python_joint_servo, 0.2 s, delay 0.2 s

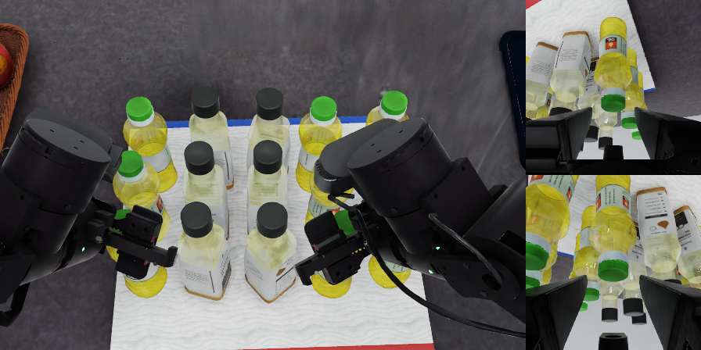R joints 44 77 70 -46 10 11, 273 -80 209, 51 30 -81, -50 86 0, 51. L joints -35 69 63 -48 -9 -12, 272 143 209, 54 -21 -81, 37 93 0, 51. Camera -2 2 760, 51 0 -86, 1 -100 0
right.servo_j([0.762, 1.345, 1.217, -0.809, 0.171, 0.199])
right.gripper.move(0.051)
left.servo_j([-0.612, 1.205, 1.098, -0.836, -0.164, -0.211])
left.gripper.move(0.051)

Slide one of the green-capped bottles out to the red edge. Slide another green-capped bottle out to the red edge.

right.servo_j([0.760, 1.339, 1.128, -0.712, 0.171, 0.197])
right.gripper.move(0.016)
left.servo_j([-0.615, 1.194, 1.004, -0.739, -0.172, -0.209])
left.gripper.move(0.016)
